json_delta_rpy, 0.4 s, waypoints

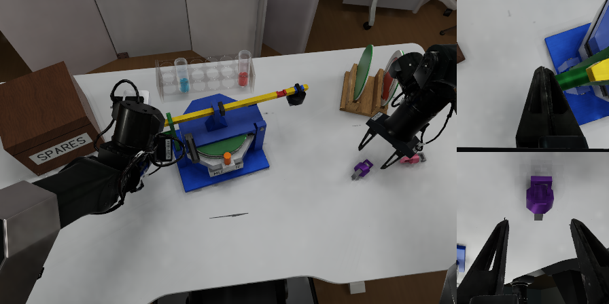R 353 -320 68, -17 28 -95, -82 -57 -2, 53. L 419 141 132, 69 -9 -71, -14 -99 -1, 0. Camera 72 32 721, 45 -6 -89, -13 -99 0

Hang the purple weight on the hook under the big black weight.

{"right": {"position": {"x": -5.2, "y": 4.5, "z": -16.2}, "rotation": {"roll": 0.0, "pitch": 1.0, "yaw": -1.5}}}
